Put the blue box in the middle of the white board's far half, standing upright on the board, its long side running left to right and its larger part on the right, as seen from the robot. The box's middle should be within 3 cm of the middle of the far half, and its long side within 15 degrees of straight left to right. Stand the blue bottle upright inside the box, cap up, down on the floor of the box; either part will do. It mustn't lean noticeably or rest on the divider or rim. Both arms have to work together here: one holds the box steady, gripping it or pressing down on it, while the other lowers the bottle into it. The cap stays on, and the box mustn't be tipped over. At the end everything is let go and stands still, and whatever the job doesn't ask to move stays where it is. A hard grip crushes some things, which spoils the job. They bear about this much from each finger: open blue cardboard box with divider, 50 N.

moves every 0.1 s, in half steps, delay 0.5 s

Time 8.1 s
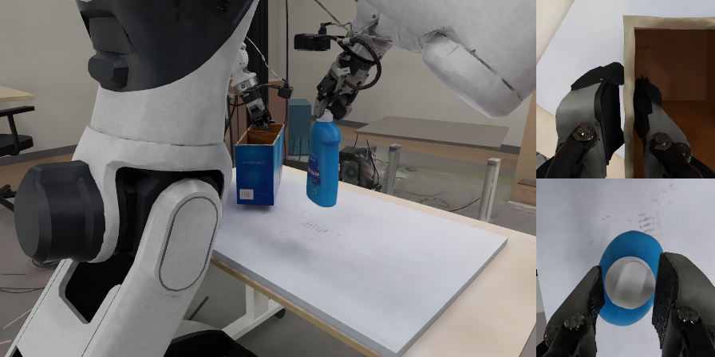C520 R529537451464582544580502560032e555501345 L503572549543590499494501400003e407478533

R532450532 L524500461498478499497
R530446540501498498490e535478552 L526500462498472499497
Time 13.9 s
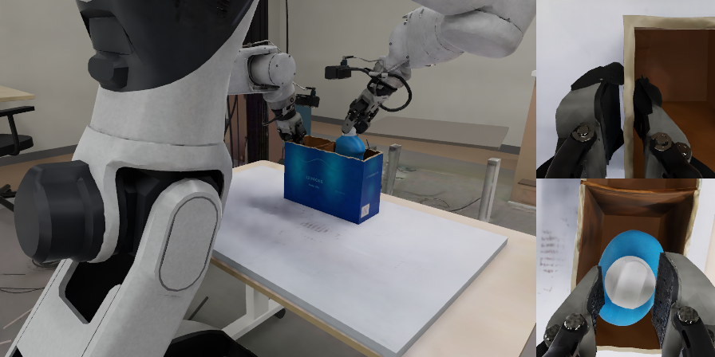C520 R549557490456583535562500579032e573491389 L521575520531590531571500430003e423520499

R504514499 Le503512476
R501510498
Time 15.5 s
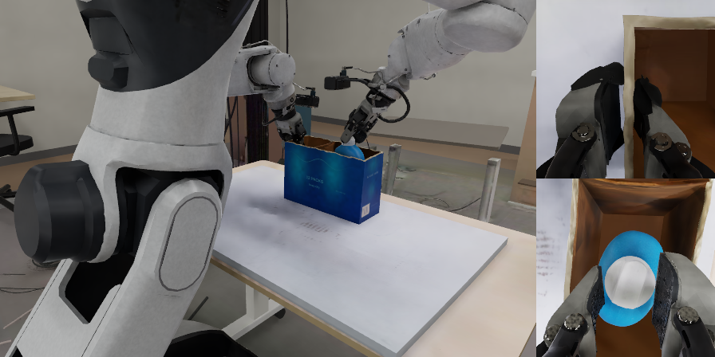C520 R549562490455582535562500579032e574489390 L521575520531590531571500430003e423521495

L504496501
hold
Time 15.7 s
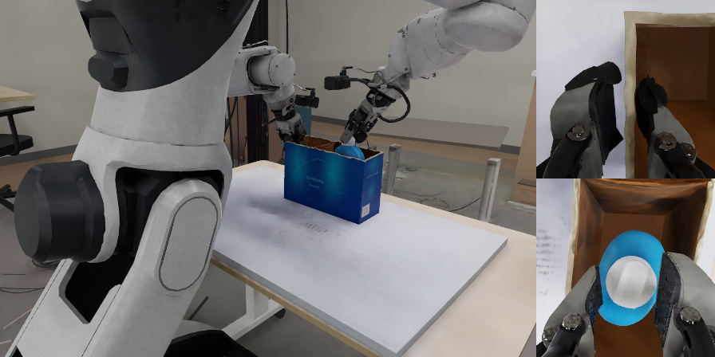C520 R549562490455583534561500579054e574489390 L521576520530590531571500430028e423522495

hold
R503490497 L499488498
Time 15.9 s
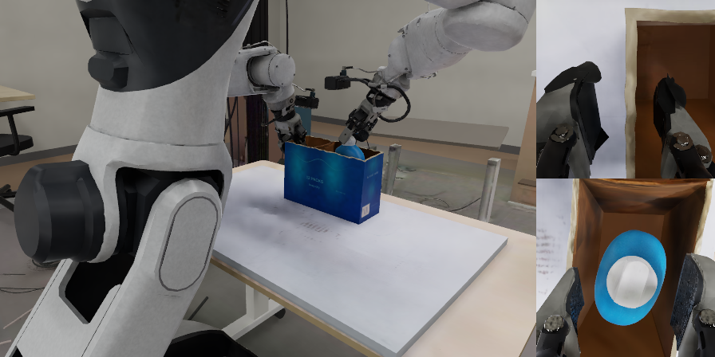C520 R549562490455583535561500579061e574489390 L521576520530590531571501430033e423522495

R506480493 L497476495
R514454487500500500512 L492450493500500500514
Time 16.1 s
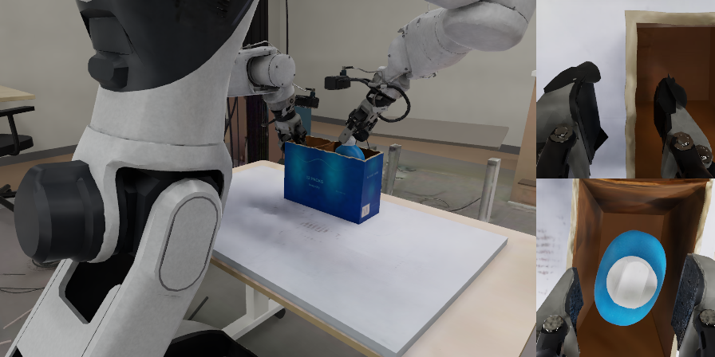C520 R549562490455583534561500579061e574488390 L521576520530590532571501430033e423522495

R520434483500500500512 L487428494500500500514
R523424484502500499516 L489412503501500498518e497488526
R523422484502500499510 L488408511502500499511e497420624
R518442489502500499508e514458481 L493428517502500499509
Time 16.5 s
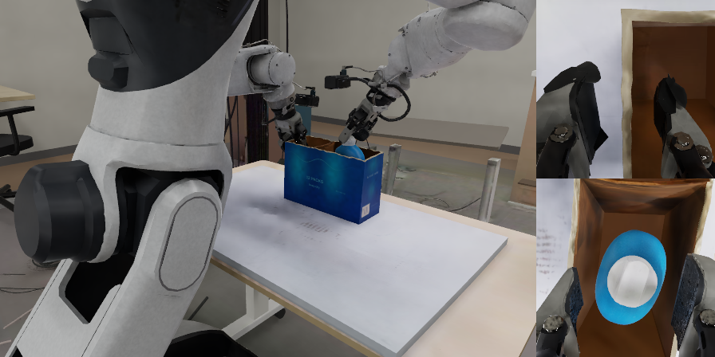C520 R549561490455583534561501579061e574487390 L521574519530590531571500430033e423521496

R512462493e510466488 L492448533510504501500
R506484493 L497478510
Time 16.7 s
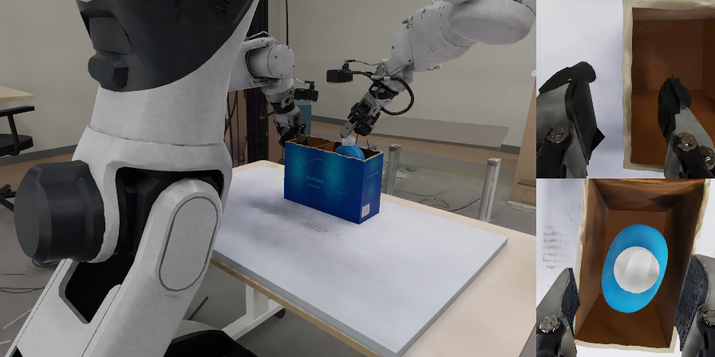C520 R550555488455583533561502579072e576485388 L519567518530590531572500430045e423520498

R503494497 L498494506
hold
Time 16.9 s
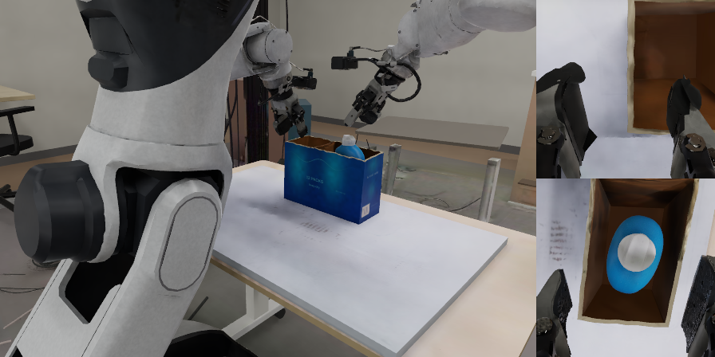C520 R552547486455583534561501579081e577481385 L518559516530591528572497431055e423515507

hold
hold
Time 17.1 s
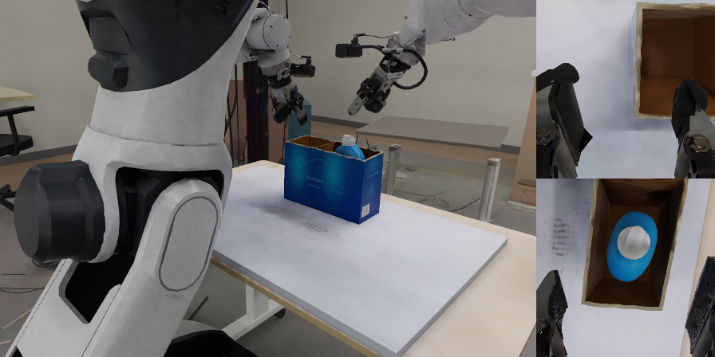C520 R553543485455582534561500579083e578478384 L518553520530590531571500430058e422508516

hold
hold
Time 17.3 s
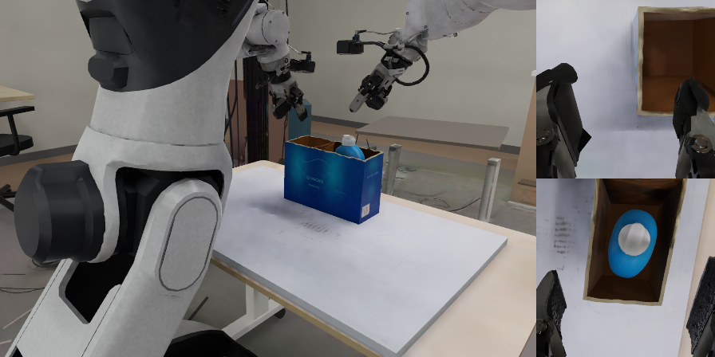C520 R554542485455582535561500579084e578477384 L518552520531590531571500430059e422507517

hold
hold
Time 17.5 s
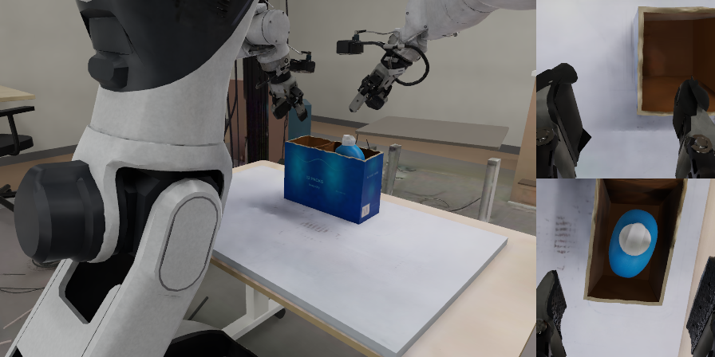C520 R554542485455582534561500579084e578477384 L518552520531590531571500430059e422507517

hold
hold
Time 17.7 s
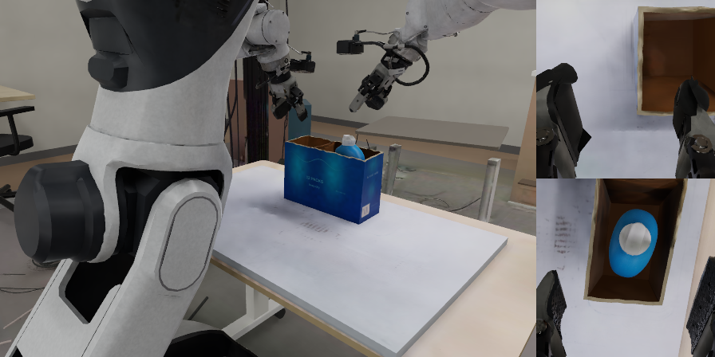C520 R554542485455582535561500579084e578477384 L518552520531590531571500430059e422507517

hold
hold
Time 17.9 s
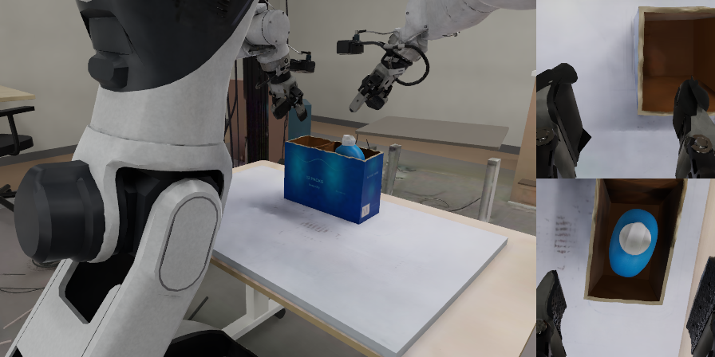C520 R554542485455582535561500579084e578477384 L517552521531590531571500430059e422507517

hold
hold
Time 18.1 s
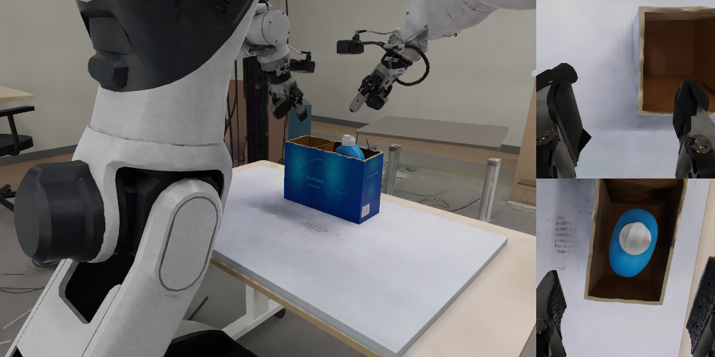C520 R554542485455582535561500579084e578477384 L517552521531590531571500430059e422507517

hold
hold
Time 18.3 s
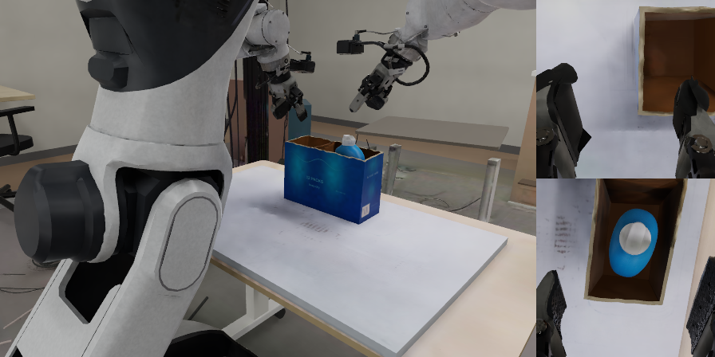C520 R554542485455582535561500579084e578477384 L517552521531590531571500430059e422507517

hold
hold
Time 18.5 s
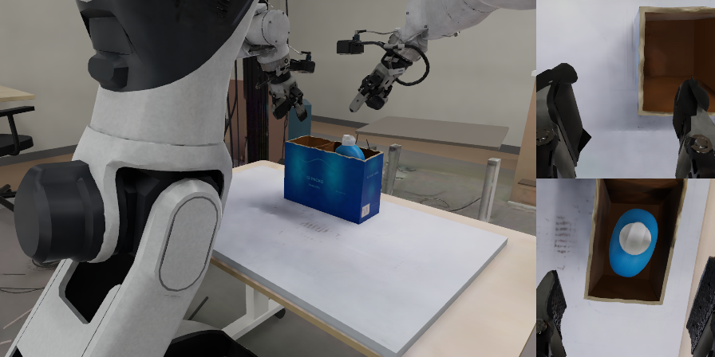C520 R554542485455582535561500579084e578477384 L517552521531590531571500430059e422507517

done
